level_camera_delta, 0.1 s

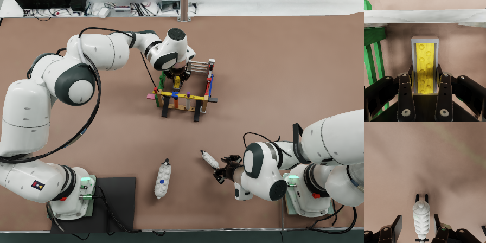R 163 981 151, -35 87 35, -70 1 -72, 52. L -27 1030 611, -1 100 0, 99 1 -15, 39. Camera 1055, 0 94 34, 100 0 0

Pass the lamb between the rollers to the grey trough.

R500500500500500500499 L502499500500500500461
